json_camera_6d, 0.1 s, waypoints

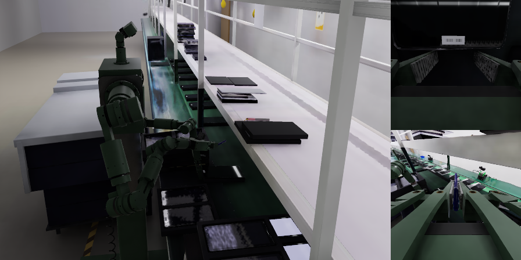R 88 69 1826, 57 5 82, 80 20 -56, 9. L 26 276 2343, 14 93 35, 13 33 -93, 73. Camera 1087, 0 -94 -34
{"right": {"position": [0.088, 0.069, 1.826], "rotation": [0.192, -0.979, -0.074, 0.802, 0.200, -0.563], "gripper": 0.009}, "left": {"position": [0.026, 0.276, 2.343], "rotation": [0.982, -0.177, 0.072, 0.129, 0.334, -0.934], "gripper": 0.073}}

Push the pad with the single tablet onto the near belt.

{"right": {"position": [0.078, 0.126, 1.815], "rotation": [0.219, -0.972, -0.087, 0.758, 0.226, -0.613], "gripper": 0.000}, "left": {"position": [0.041, 0.276, 2.343], "rotation": [0.982, -0.174, 0.077, 0.133, 0.337, -0.932], "gripper": 0.074}}
